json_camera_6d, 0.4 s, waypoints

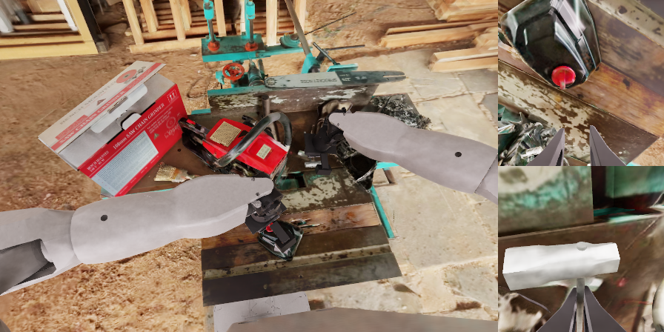R 216 -42 869, -14 34 93, -99 -5 -13, 6. L 35 146 672, 4 43 90, -81 54 -23, 21. Base. Head -8 61. Camera 788, 0 -48 -88
{"right": {"position": [0.216, -0.042, 0.869], "rotation": [-0.006, 0.937, -0.349, -0.990, -0.054, -0.128], "gripper": 0.006}, "left": {"position": [0.035, 0.146, 0.672], "rotation": [0.587, 0.720, -0.370, -0.809, 0.543, -0.226], "gripper": 0.021}, "base": [0.000, 0.000, 0.000], "head": [-0.141, 1.070]}

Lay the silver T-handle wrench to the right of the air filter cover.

{"right": {"position": [0.230, -0.061, 0.826], "rotation": [-0.135, 0.942, -0.307, -0.985, -0.162, -0.063], "gripper": 0.000}, "left": {"position": [-0.043, 0.146, 0.668], "rotation": [0.687, 0.668, -0.287, -0.725, 0.660, -0.199], "gripper": 0.022}, "base": [0.000, 0.000, 0.000], "head": [-0.141, 1.072]}
